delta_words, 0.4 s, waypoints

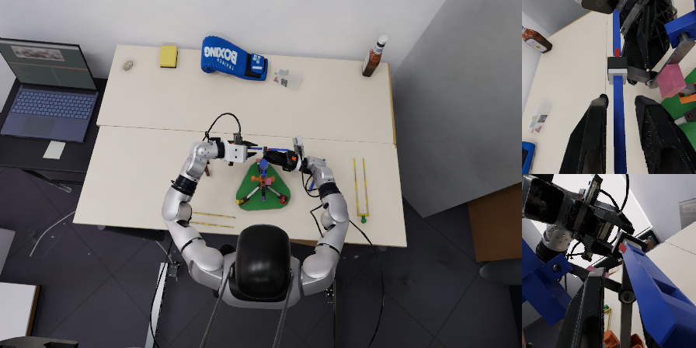R 30 881 375, -96 -23 15, 0 55 84, 20. L -11 863 388, 86 45 23, -4 52 -85, 20. Camera 1079, 1 94 33, 100 -1 0

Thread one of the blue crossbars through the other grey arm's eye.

R right 21 down 7 tipnear 1 cw 1 tipright 1 open 1 L left 15 up 9 near 2 ccw 1 tipright 1
